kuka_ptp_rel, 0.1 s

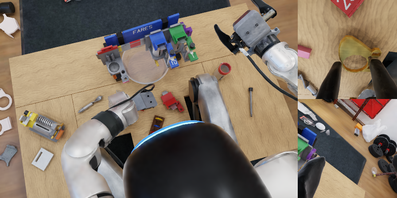R joints 2 -74 -13 -23 47 16 -7, 330 -270 469, 96 7 -28, 21 -82 53, 85. L joints -79 26 -92 23 -17 62 -45, 251 76 198, -3 13 -99, -100 -1 3, 39. Camera 118 34 942, 21 -9 -97, -38 -92 0

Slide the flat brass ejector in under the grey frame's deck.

R: GRIP(84.9)
L: PTP_REL {A1 0.54, A2 -1.91, A3 2.61, A4 2.81, A5 -1.10, A6 2.42, A7 1.29}
L: GRIP(0.0)
